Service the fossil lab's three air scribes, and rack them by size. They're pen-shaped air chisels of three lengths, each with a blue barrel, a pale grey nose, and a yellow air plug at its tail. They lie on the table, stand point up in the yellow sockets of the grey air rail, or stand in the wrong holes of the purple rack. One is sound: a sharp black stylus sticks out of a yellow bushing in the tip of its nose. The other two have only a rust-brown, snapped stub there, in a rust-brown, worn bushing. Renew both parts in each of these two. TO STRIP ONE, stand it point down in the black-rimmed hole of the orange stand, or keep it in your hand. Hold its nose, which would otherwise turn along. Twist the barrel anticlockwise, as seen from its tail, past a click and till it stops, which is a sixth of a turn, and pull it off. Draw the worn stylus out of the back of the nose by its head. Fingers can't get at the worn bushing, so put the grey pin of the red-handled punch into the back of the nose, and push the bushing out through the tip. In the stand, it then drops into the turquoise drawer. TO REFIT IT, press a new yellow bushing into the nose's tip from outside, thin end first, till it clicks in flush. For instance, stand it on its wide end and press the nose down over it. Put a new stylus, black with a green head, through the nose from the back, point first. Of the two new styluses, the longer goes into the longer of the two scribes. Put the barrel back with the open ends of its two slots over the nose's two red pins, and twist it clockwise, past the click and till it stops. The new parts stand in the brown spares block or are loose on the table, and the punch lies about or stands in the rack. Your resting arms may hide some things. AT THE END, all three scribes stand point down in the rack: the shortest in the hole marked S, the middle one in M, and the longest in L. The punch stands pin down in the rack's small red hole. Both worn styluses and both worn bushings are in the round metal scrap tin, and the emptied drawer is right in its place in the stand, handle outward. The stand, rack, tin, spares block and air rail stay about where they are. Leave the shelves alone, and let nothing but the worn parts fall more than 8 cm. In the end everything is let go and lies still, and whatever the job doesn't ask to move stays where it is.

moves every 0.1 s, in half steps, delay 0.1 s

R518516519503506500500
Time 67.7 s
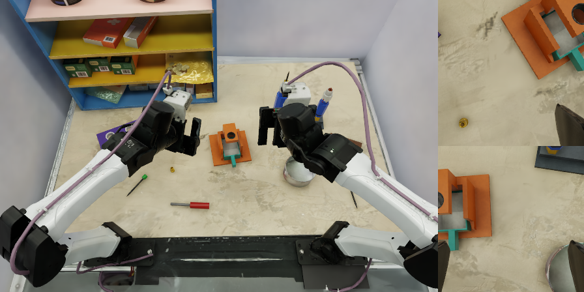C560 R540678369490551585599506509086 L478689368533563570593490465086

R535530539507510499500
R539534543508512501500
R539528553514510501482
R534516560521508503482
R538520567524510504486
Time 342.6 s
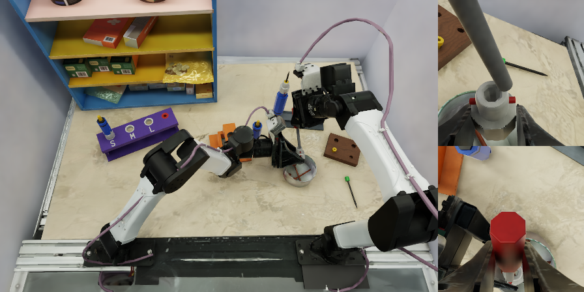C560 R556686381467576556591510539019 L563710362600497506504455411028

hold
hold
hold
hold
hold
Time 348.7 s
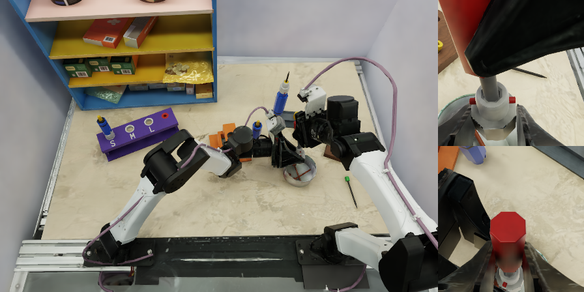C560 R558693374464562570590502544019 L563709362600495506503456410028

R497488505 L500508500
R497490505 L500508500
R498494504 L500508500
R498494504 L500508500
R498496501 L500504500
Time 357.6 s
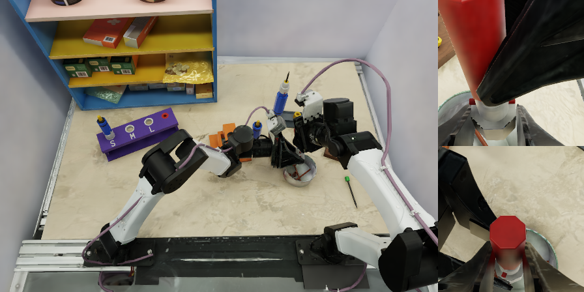C560 R558696372466568565590503544019 L562710361600499505504455411028

R482410547528500508490 L501504507499500498490
R488424541522500505490 L501482517502498490490
R489428540521500503490 L503478519504496489490
R490432537518500503490 L502470522505496488490
R487436534517498502490 L504464523507496484490
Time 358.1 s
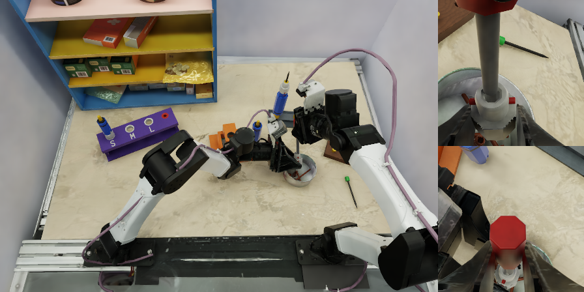C560 R557690375465565568590503543019 L562714360600504505506452412028

R486436533515498503490 L503456526509494482490
R486438533517498504490 L503456526509494482490
R486440530519498505490 L505456525509496482490
R486442530519498505490 L505456525509496482490
R487442532519498505490 L504456523509496482490
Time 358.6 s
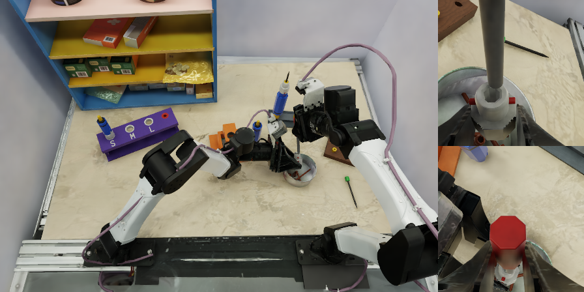C560 R557689375466567566590503543019 L562715360600505505506452412028

R487440532521498506490 L505456522509496482490
R489444530519498505490 L505456522509496482490
R490462522517498504490 L507458520509496482490
R492478515510498502490 L505458519507496484490
R495490509507498502490 L506462516507496486490
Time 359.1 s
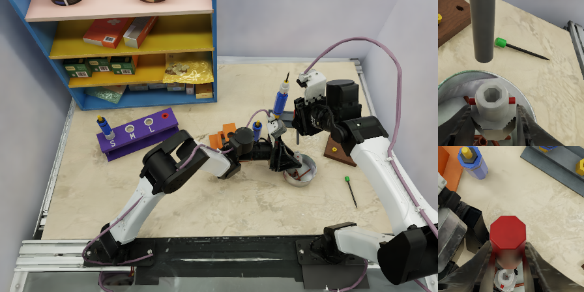C560 R556683378465562570590502544019 L562714361600502505506454412028

R498494504 L505468509505498491490
R500496503 L504478505502500493490
L503490500
hold
hold
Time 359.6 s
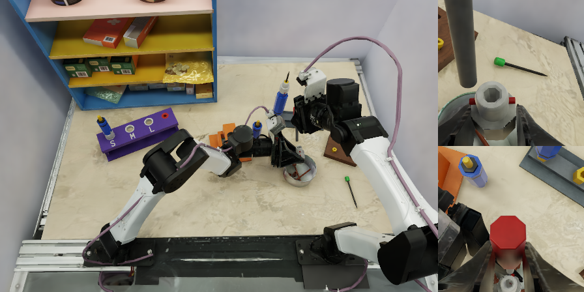C560 R555682379464560572590501544019 L563709362600496506503456410028

L499504498
L499506498
L499504498
L499504498
L499504498
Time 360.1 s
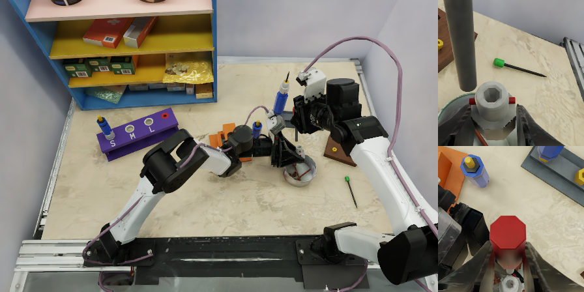C560 R555682379464560571590501544019 L563709362600496506503456410028

L499504498
L499504498
L499504498
L499504498
L499504498
L500504500
R488492502500496500490 L476498481
R478482505501492502490 L455490462500498503490
R475478505501490502490 L449484457
R455470509501488502490 L445450452506498495490
R438472510500486500490 L446418457513496487490
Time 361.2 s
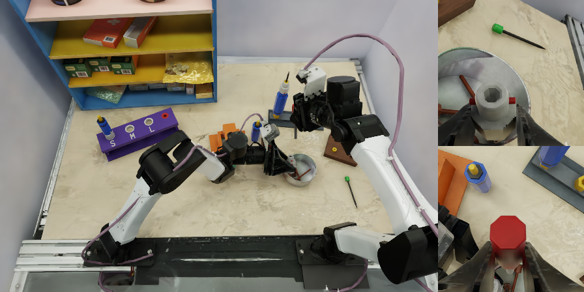C560 R554679380462558572589501546019 L556715357600504506507450414028

R425474510498486501490 L435416447513496484490
R445484509497492500490 L451428460514498486490
R446490511497498500490 L453432459513498487490
R438494513496500501490 L450438456511498488490
R419492515496498501490 L436442442508496491490
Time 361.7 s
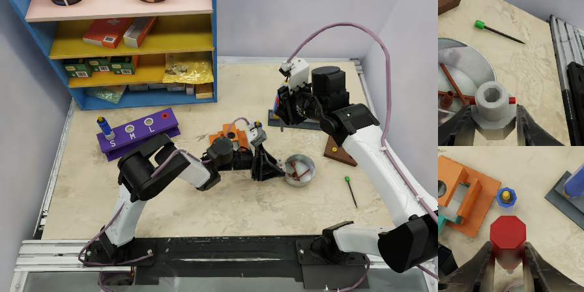C560 R541674382454556569583501555019 L546708350600503508508451413028

R438496516 L453442453511498488490
R439496517498502501490 L456436453513498487490
R437496521501504502490 L455438449511498488490
R417494525503502503490 L439446436508498491490
R431494524 L456448448508498491490
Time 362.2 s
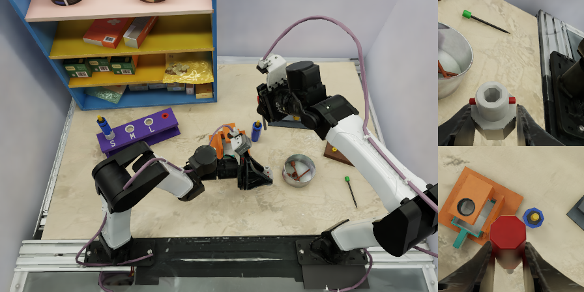C560 R528674383450557565580501560019 L535703341599502510510452413028

R432496525504502505490 L458448449509498492490
R431494526504504505490 L456454448506496495490
R414490528505502506490 L442462434
R427494525505502506490 L456468448
R428500523504502505490 L461472450
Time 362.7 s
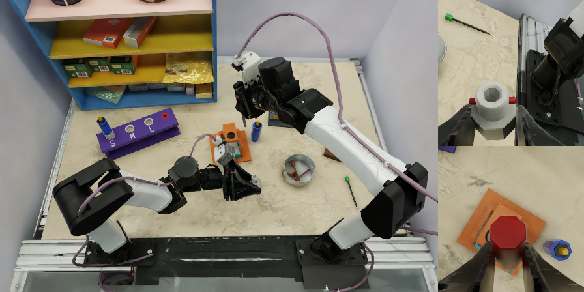C560 R513674386447556563577501564019 L526693330599497512509454412028

R427500525504504505490 L459480451500494503490
R409496529505502506490 L449486436498494507490
R427498522505502506490 L461486450499496506490
R429506521504502505490 L467482454499494506490
R428506523504502505490 L471494459498492510490
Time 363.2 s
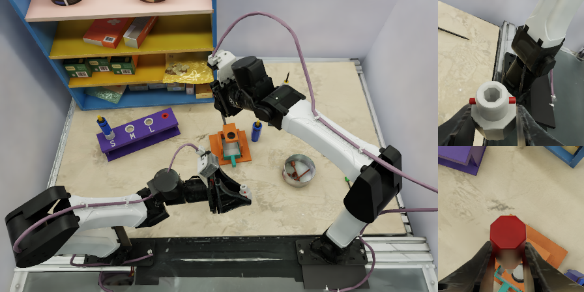C560 R500676388444556561574502567019 L518683320599493512508455411028

R409502529505500506490 L467496444495492512490
R400512526505498506490 L473498458498494510490
R401522522505498506490 L483514483499492511490
R406524524505498506490 L495540504497492515490
R411526525505498506490 L499544506497494515490
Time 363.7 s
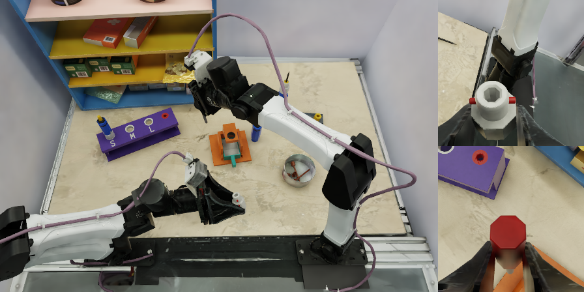C560 R484680391440554559571501571019 L513677312599493515510454412028

R418524524506498508490 L500530500501498510490
R431522521506498508490 L500522497502500506490
R442518517505498506490 L502518496
R455506514505500506490 L500514497
R459502513505498506490 L500504497
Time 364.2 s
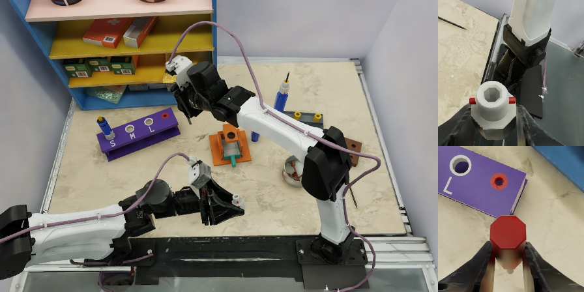C560 R472686394437553557568501573019 L514681313599499517514454412028

R465502511505498506490 L500494500
R466504513505498506490 L500492500
R468508511504498505490 L500492500
R466510510504496505490 L500492500
R465508508505496503490 L500492500
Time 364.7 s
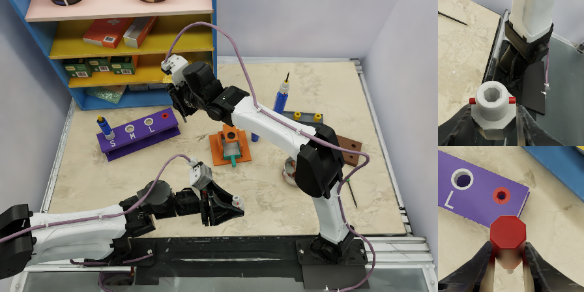C560 R469687397436551558568501574019 L514682313599500517515455412028

R467508507505494503490 L500492500
R468506506505494503490 L500492500
R474502503505496503490 L500492500
R477500501 L500494500
R480498501 L500496500
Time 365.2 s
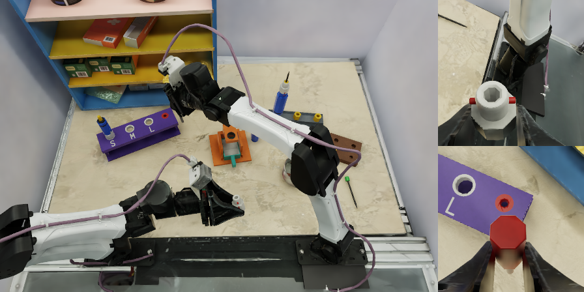C560 R467689398435550557566501575019 L514682313599499517514455412028

R482498500
R482500500
R484500500
R484500500
R491500502
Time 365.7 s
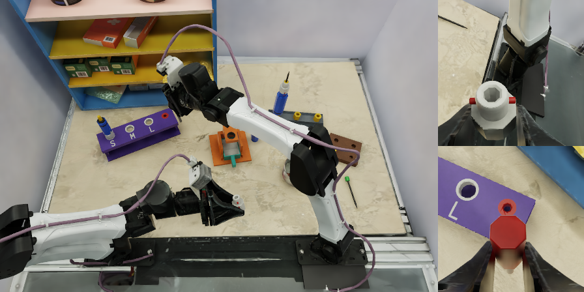C560 R465689398434549557566501575019 L514682313599498517514455412028

R497500503
R501498504
R503498503
R503498503
hold
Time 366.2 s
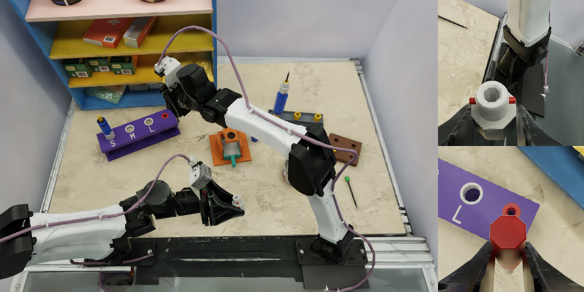C560 R464689397433548557565501576019 L514682313599498517514455412028

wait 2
R503504500
R503504500
R503504500
R503504500
R503504500
R503504500
R503504500
R503504500
R503502500
R503504500
R489504515
R477504529
R465504542497502500490
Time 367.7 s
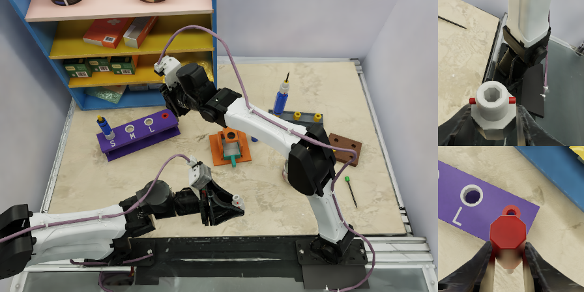C560 R463688398433547557565501576019 L514681313599498517514455412028

R462510542
R464512535495500497490
R470512530493500495490
R477512522493500495490
R484514516493500495490
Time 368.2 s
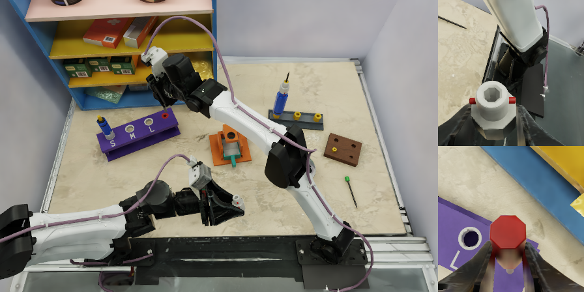C560 R453688407432545558565501576019 L514681313599498516514455412028

R498518504492500494490
R507520496491500492490
R514530491491500492490
R512528493493500495490
R509528495495500497490
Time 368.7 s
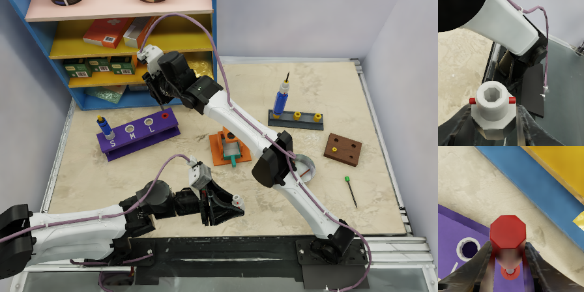C560 R451692409433548557565501576019 L514682313599498516514455412028

R507492496
R507468496502500506490
R507474496
R509480495
R509484495
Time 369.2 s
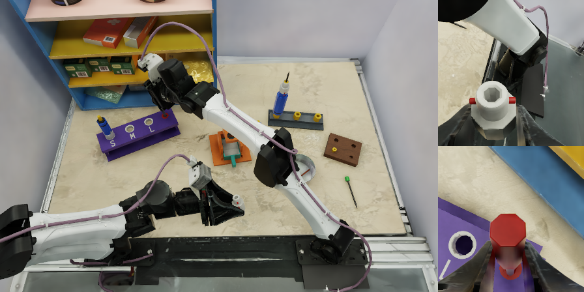C560 R450698409434550556565501576019 L514681313599498516514455412028

R510484494
R512480493
R512474493
R512474493
R512474493
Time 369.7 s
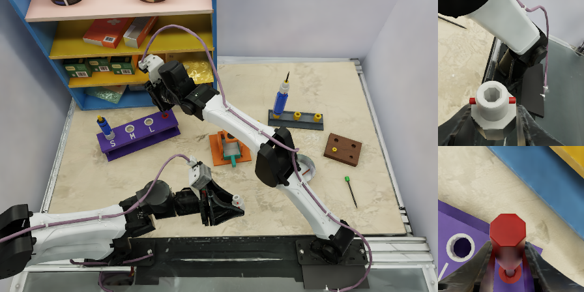C560 R450699409433549556565501576019 L514681313599498516514455412028

R512474493
R512474493
R512476493
R510476497
R509484498
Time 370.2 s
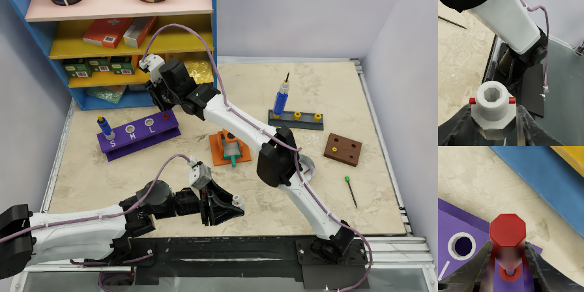C560 R451697408433549556565501576019 L514681313599498516514455412028

R501494502
R494506499
R492512499
R492510499
R493510501
R494510502
R495510504
R495510504
R495510504
R497510503
R497510503
R497508503
R497510503
R497510503
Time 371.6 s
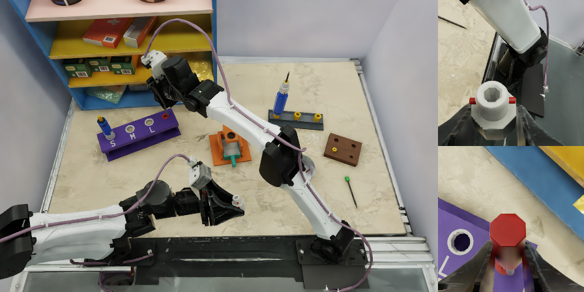C560 R453695409434549557566502575019 L514681313599498516514455412028

R497508503
R498506501
hold
R500494500
R500490500
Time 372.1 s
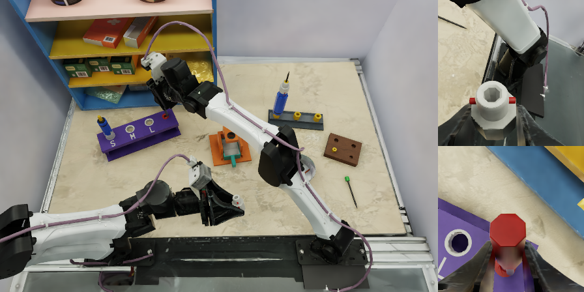C560 R453697409434549557566502575019 L514681313599498516514455412028

R500490500
R496492498
R491494495504500502490
R491494495
R492494496
R494498492
R495502491
R495502491
